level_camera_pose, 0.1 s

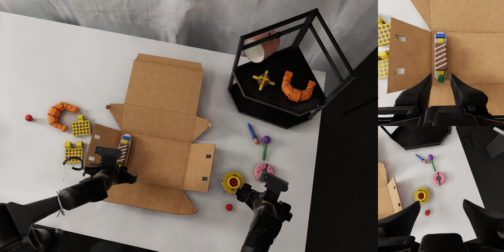R 219 1115 104, 17 91 37, 89 2 -45, 99. L -238 1218 205, 9 91 39, 98 -1 -19, 44. Camera 1272, 0 96 28, 100 0 0
R555779276517591537589502455099 L441804301509591539598499481044

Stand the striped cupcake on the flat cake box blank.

R548783283510594531594501466100 L437794306512589544598495482043
